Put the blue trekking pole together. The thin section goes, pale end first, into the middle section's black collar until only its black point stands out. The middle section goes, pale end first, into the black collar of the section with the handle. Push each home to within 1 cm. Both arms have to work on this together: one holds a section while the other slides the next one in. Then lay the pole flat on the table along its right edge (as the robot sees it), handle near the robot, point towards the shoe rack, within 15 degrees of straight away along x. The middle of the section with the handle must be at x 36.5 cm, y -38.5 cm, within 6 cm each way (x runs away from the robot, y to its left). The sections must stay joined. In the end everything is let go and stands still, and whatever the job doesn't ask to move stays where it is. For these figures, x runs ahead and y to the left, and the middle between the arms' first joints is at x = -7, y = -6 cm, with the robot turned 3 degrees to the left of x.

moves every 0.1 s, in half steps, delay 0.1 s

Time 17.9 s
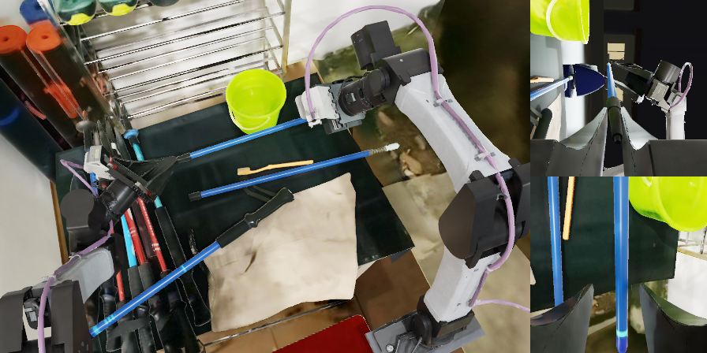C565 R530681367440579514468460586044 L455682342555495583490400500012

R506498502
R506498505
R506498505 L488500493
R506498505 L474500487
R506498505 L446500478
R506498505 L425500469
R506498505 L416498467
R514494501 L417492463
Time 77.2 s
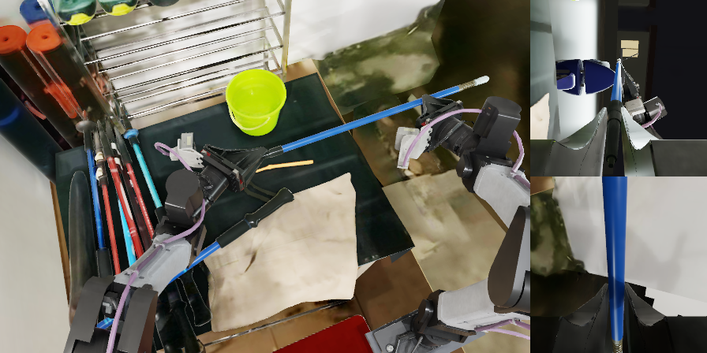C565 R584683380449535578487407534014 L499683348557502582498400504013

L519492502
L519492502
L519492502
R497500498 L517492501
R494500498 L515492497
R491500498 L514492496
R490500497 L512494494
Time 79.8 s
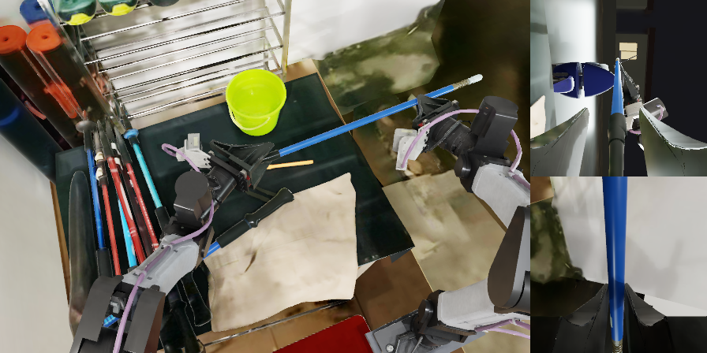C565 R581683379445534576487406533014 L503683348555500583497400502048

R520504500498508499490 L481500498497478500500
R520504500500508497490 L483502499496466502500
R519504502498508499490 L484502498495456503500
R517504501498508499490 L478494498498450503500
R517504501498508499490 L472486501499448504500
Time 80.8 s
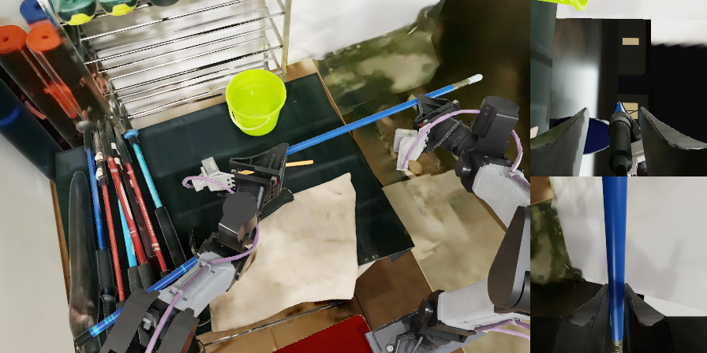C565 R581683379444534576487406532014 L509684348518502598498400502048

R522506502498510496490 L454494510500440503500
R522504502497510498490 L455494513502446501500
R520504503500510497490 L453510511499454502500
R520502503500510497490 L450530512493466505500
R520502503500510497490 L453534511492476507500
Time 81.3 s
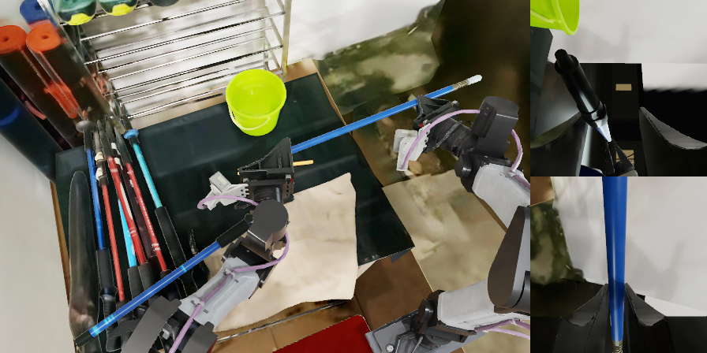C565 R581683379444534575487406533014 L509679348491498600497400498048

R522502504500510497490 L459528511493484505500
R522502504500510497490 L467522510496490505500
R522502504500510497490 L473524509495492506500
R522502504500510497490 L474524507495494506500
R522502504500510497490 L475522509495494506500
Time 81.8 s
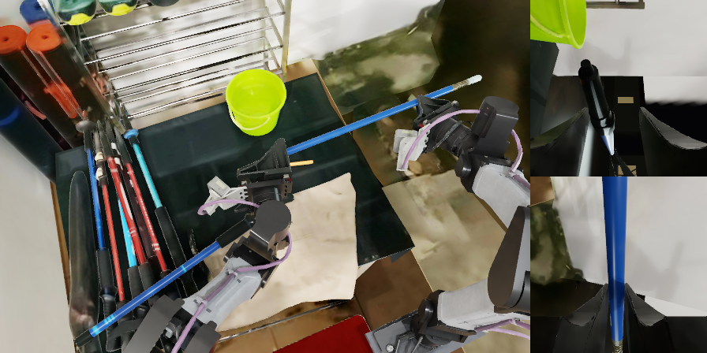C565 R581683379444534575487406533014 L507680348484499599497400499048

R520502503500510497490 L475522509496496505500
R518502504500508497490 L475522509496496505500
R513502503500506497490 L477524507493496505500
R512502501498506499490 L477524507493496505500
R512502501 L477522507496496505500
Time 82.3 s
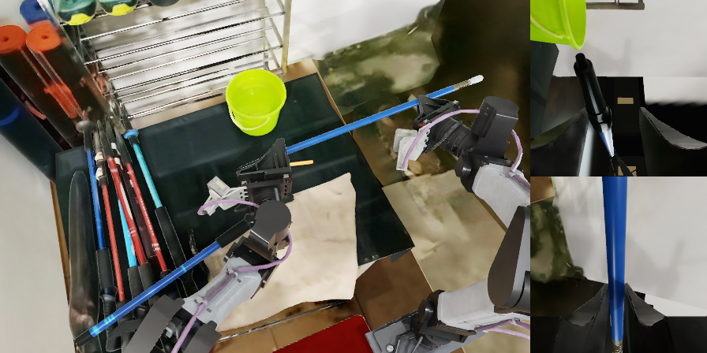C565 R582683379445535576487407533014 L507680349484499599497400498048

R512500501 L477520507496496505500
R509500502 L477522507496496505500
R509500502 L477522507493496505500
R509500502 L477522507493496505500
R512500501 L477522507496496505500
R512500501 L477520507496496505500
R507500501 L477520507496496505500
R507500501 L477522507496496505500
R507500501 L477522507496496505500
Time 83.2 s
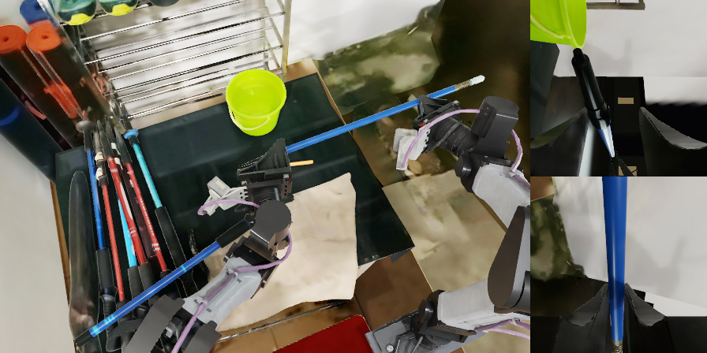C565 R582683379446535577486407533014 L507680349484499599497400499048

R507500501 L477522507495496503500
R507500501 L477524507493496505500
R507500501 L477522507495496506500
R506500499 L477522507495496506500
R504500501 L477522507493496505500
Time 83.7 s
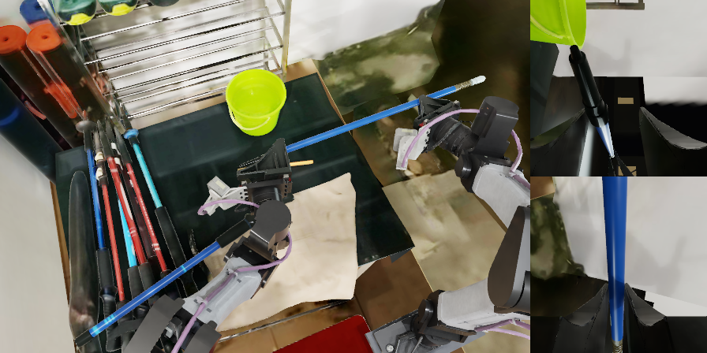C565 R583683379447536577486407534014 L507680349484499599497400498048

L477522507495496503500
L477520507496496505500
L477520507496496505500
L477520507496496505500
L477520507496496505500
L477522507496496505500
L475520509496496505500
L477522507495496503500
L477522507495496503500
L477522507496496505500
L477522507496496505500
L477522507493496505460
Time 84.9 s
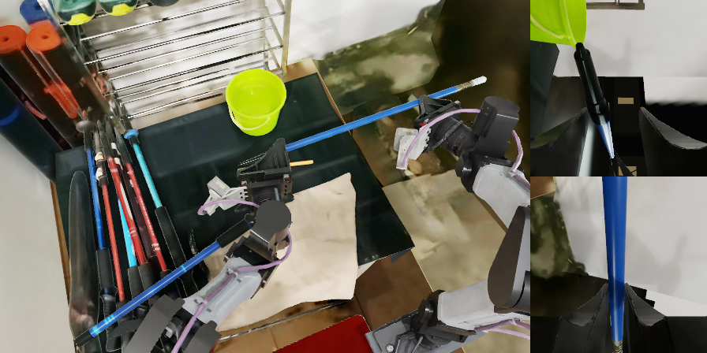C565 R583684379447536577487407534014 L507680349484499599497400498048

L477524507493496505460
L477520507496496505470
L477514507498496503481
L477514507498496503481
L477514507498496503481
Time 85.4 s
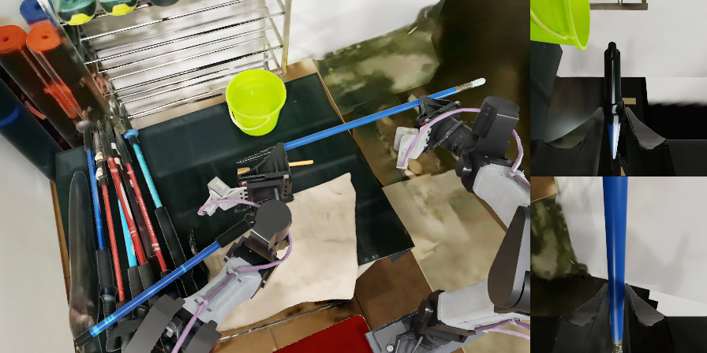C565 R583684379447536577489407535014 L507681349484500599498400500020

L477514507
L477514507
L477514507
L477512507
L481512505
L485510503
L485510503
L485508503
L485508503
L485508503
L483508502
L483508502
L485508503
L485508503
L483508502
L483506502
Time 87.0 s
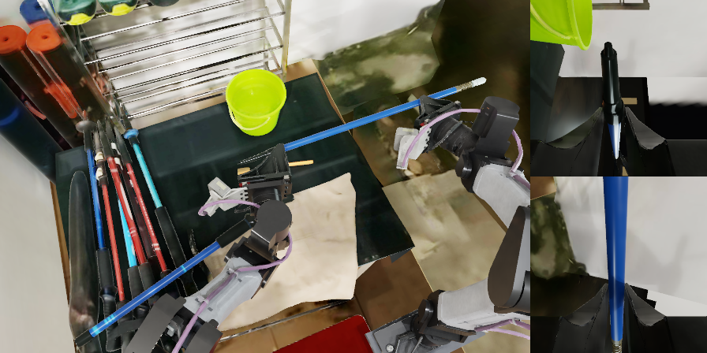C565 R583684379447536577488407534014 L507682349484500599499400500020

L485506503
L483506502
L483506502
L485506503
L485506503
L483506502
L483506502
L485506503
L483506502
L483506502499498502514
L485506503499498502514
L483508502499498502512
L485508503
L483508502
L483508502
L479508504
L476508504
L472508503
L468508505
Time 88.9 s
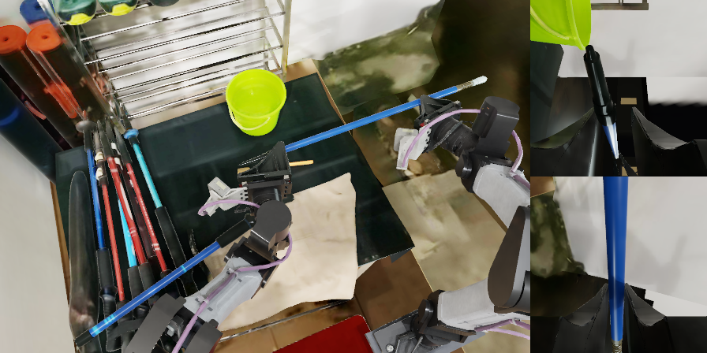C565 R583684379448536577486407534014 L507682349484500599499400500033

L469510504
L472510503
L477510500
L480510500
L480510500
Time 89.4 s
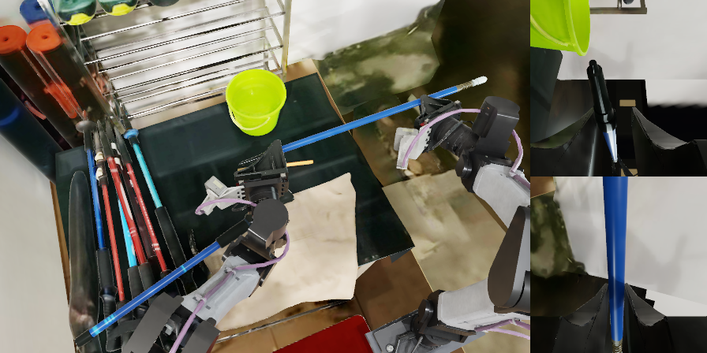C565 R583684379448536577487407534014 L505681349483499598499400499033

L480510500
L480510500
L480510500
L484508498
L495500496
L502492497
L505488497
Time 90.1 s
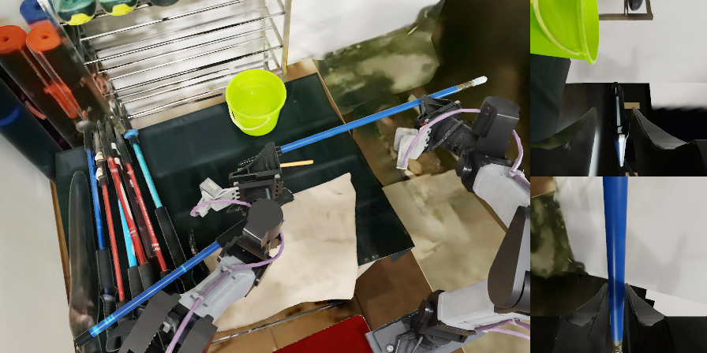C565 R583684379448536577487407534014 L502684350481501598500400501033

L502488497
L504488495
L502488497
L502488497
L502488497
L502488497
L502488497
L502488497
L502488497
L501486498
L501488498
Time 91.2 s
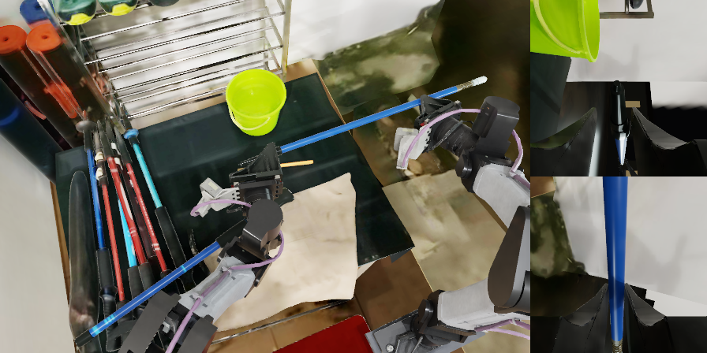C565 R583684379448536577487407534014 L502684349482501598500400501033

L501490498
L501492498
L501492498
L501492498
L501492498
L501492498
L501492498
L501494498
hold
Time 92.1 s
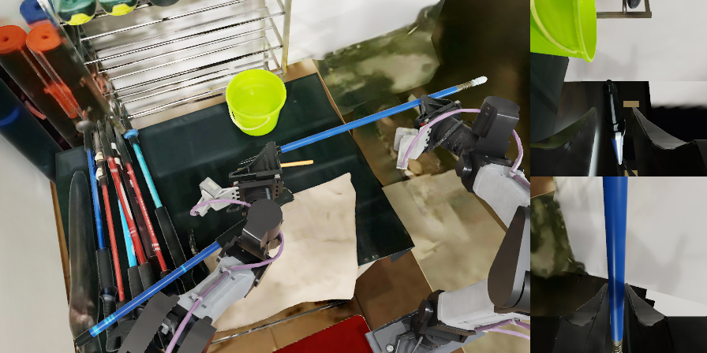C565 R583684379448536577487407534014 L502683349482501598500400501033

hold
hold
hold
L502500501500500500467
L502500501500500500467
L500500500500500500481
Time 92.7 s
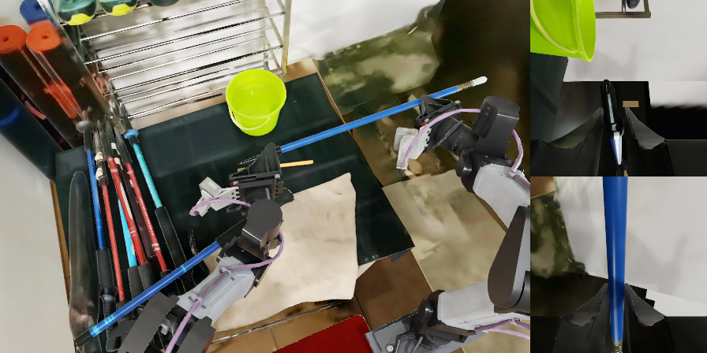C565 R583684379448536577487407534014 L502683349482501598500400501020

L500500500500500500481
L502500501500500500481
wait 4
R498500499500500500540
R498500499500500500540
R501500498501500498534
R503500500501502498505
R504500501 L500496500501500493490
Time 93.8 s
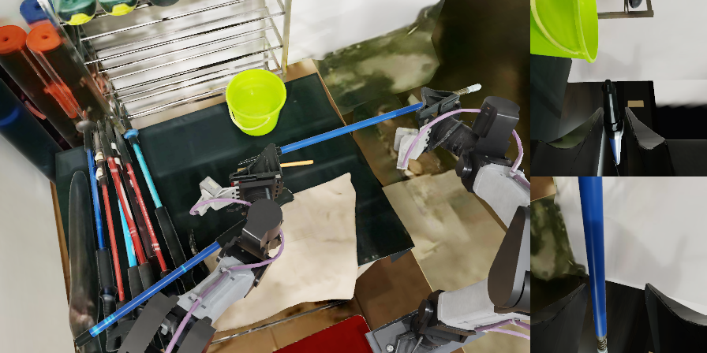C565 R583683379447535577488407534055 L502683349482501598503400502020

R504500501 L500496500502500494490
R504500501 L500496500502500494490
R504500501 L500494500502500494490
R511494489 L500494500502500494490
R517490475 L500494500502500494490
R518480448 L494494498502500494490
R519478424499502494500 L485494496502500494490
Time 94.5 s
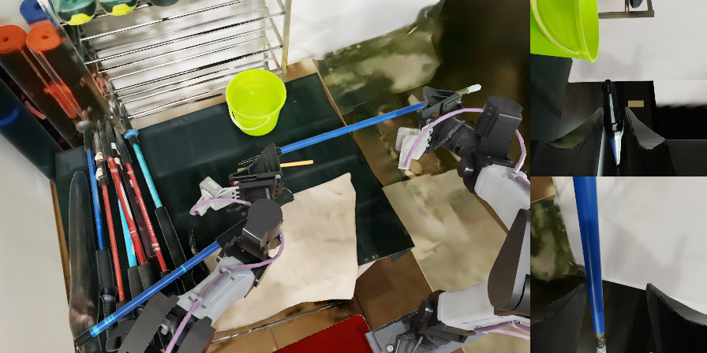C565 R584681378446534577489407534056 L502684349482501598503400502020

R513490419496500492500 L484494495502500494490
R484506426492498491500 L466486491502500494490
R456520433486498489500 L451476487505500494490
R444528436481500488500 L440468486506500492490
R439530442481502485500 L428464484509500492490
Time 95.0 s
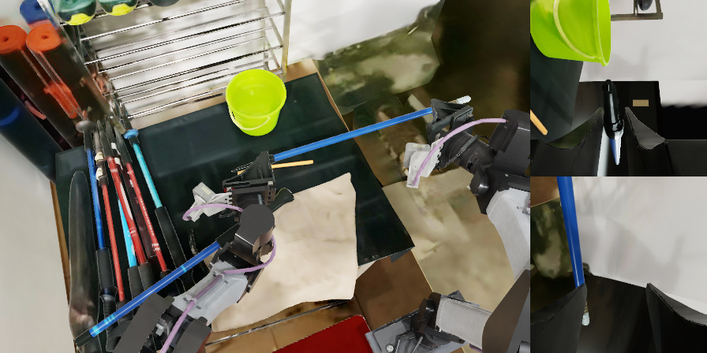C565 R581675364446538575487408537056 L497687347483504598504400505020

R442534447480506484500 L422468479506502492490
R446542450477508484500 L417474476505502494490
R473542463480512487500 L445476482505502494490
R479542466480514487500 L448476482505504494490
R471542462478512486500 L442478480505506494490
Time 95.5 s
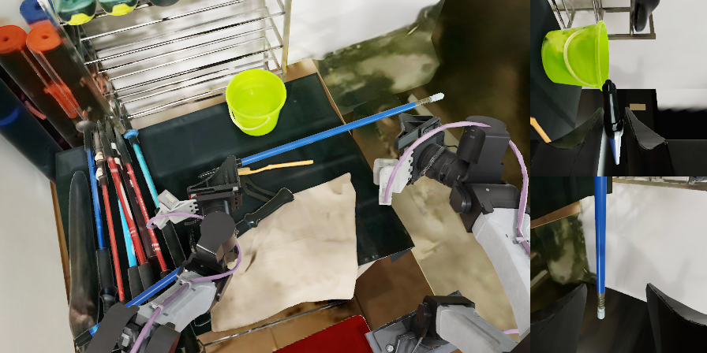C565 R566675355445547569481413545056 L481685343481503598502400504020

R455536454478510486500 L429478474507506495490
R473528469486512486500 L440476483507502495490
R477520471487512485500 L441478481505504494490
R471518469485512483500 L439480477504506495490
R454510464487510485500 L430482473504506495490
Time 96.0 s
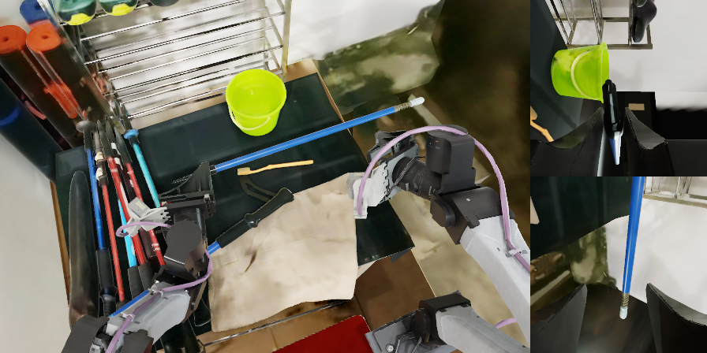C565 R554680346447559560475421556056 L468685338482504598502400504020

R473498479494512488500 L444480481507504495490
R476502479493514487495 L444480481507504495490
R471504475488512486495 L442484477505506497490
R455504470487510485500 L430486473504506495490
R472506483491512488500 L445484480505504497490
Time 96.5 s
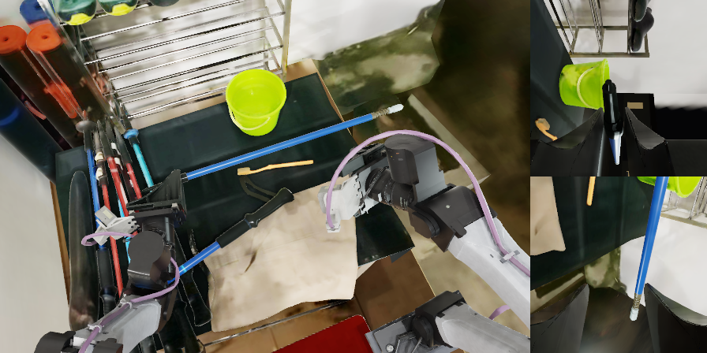C565 R542680338449567553470428562052 L453684334482503598501400503020

R471508482493512487500 L448484479505506497490
R466510476490510484500 L443486476504508495490
R452510470488508483500 L430488473502508497490
R469506481493510487500 L445486480505506497490
R469506481494510488500 L450488479505508497490
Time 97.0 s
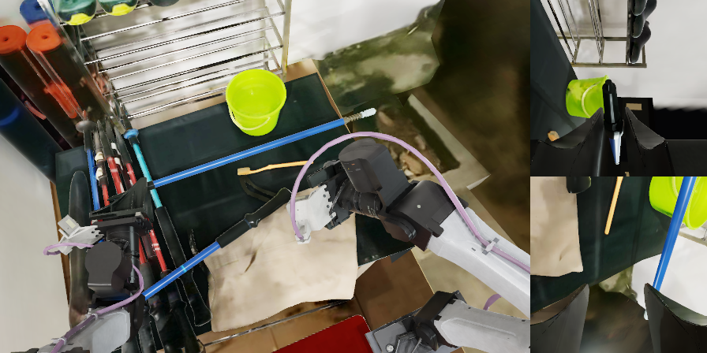C565 R530681330452575545465436569052 L438683329481503598500400503020

R463506476493508487500 L447492476502508497490
R449508470491506485500 L435492472502508497490
R466506481494506488500 L447488476502506497490
R465506483494508488500 L450490476502508497490
R459506478493506487500 L449492475502508497490
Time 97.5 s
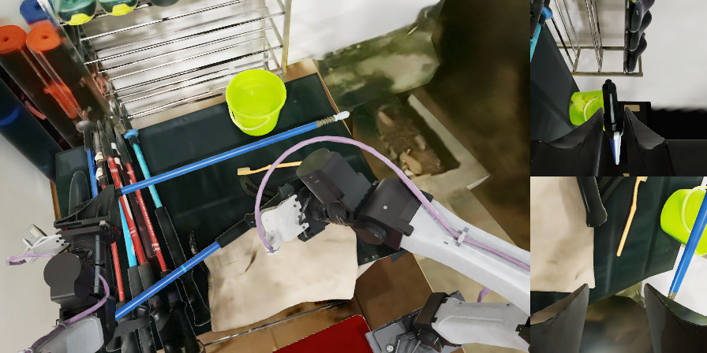C565 R519681323455581538461444574052 L424682325481502598499400502020

R442508470491502485500 L434496471502508497490
R460510479494504488500 L449496478501506496490
R459512481494504488500 L452496477501508496490
R456514478491502485500 L447496476501510496490
R441518471490498484500 L434496474501510496490
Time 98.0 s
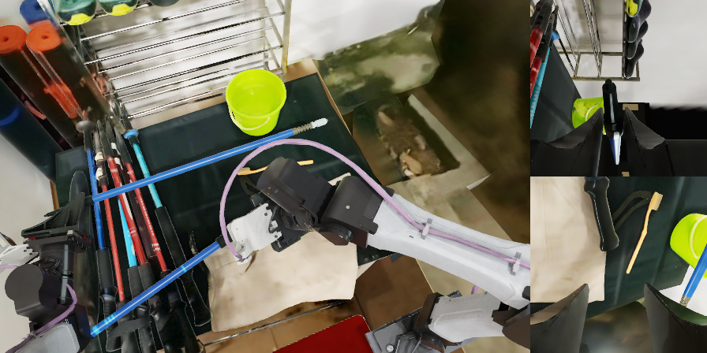C565 R508682317460587530458454578052 L411682320482502598499400501020

R458518479493500487500 L447496484500506497490
R455522480493498487495 L449494488501508498490
R447526476490496484495 L442492490502508497490
R432532470485492483500 L427494486502508497490
R429542464482490481500 L435504489500506497490
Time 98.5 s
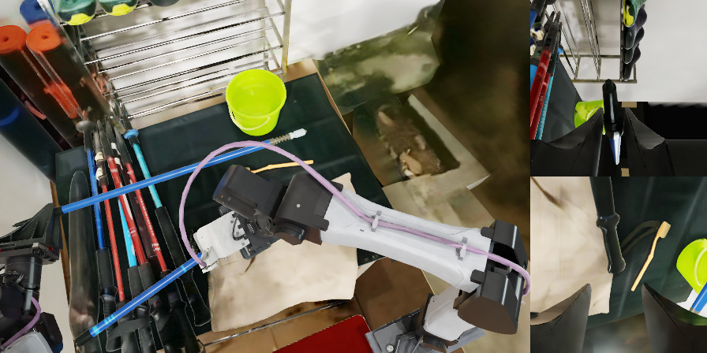C565 R496684312466592521453464581048 L397680314483500599499400500020

R430546466479488481500 L455510495498508496490
R429548467481488482500 L472510501498508496490
R429550467480486484500 L483510505498508496490
R429554467480486484500 L488510506498504496490
R435552469481486482500 L489512507498502496490
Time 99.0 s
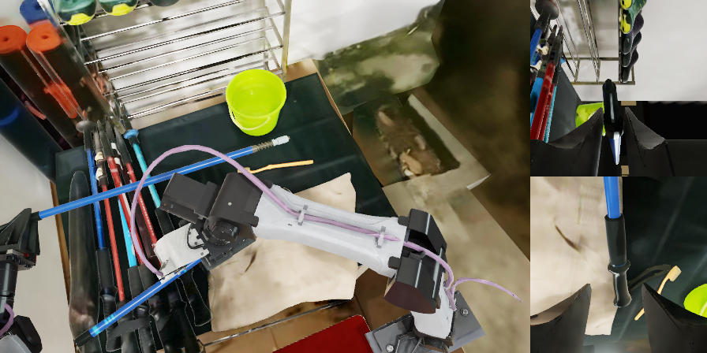C565 R481691305475597505445482581048 L390680312485500599499400499020

R456544475486488486500 L489512507497502495490
R468546482490490490492 L488512509497500495490
R478544486492492491492 L488510509
R483546486493492489495 L487508507
R487548487494492488500 L487508507
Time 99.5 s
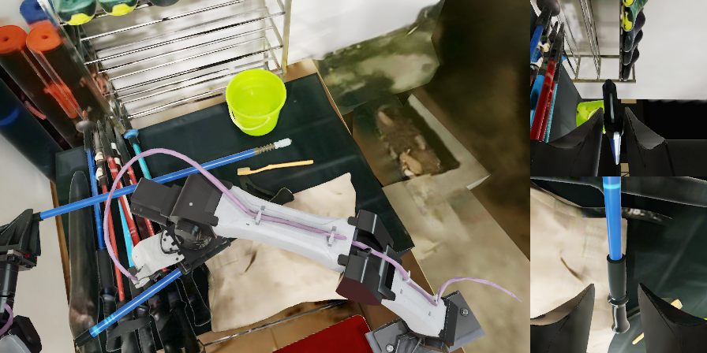C565 R471698302479598494441492580041 L390680312486501599499400500020

R491544488494492488500 L487508507
R493538489496494489500 L487508507
R495536491497494490500 L487508507
R496536492497494490500 L489508507
R496536492497494490500 L492506504
